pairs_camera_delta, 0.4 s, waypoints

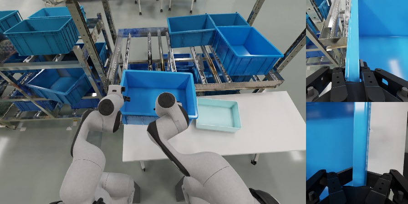R 57 81 964, 1 27 96, -1 96 -27, 1. L -194 -29 1023, 2 -16 99, 100 4 -1, 7. Camera 1182, -3 -54 -84

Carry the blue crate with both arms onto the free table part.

R: position x=-12 y=+93 z=+91 rotation rx=+1.6 ry=-0.6 rz=+0.5 grip=-1 | L: position x=-8 y=+97 z=+97 rotation rx=+2.8 ry=+0.7 rz=-0.2 grip=-7
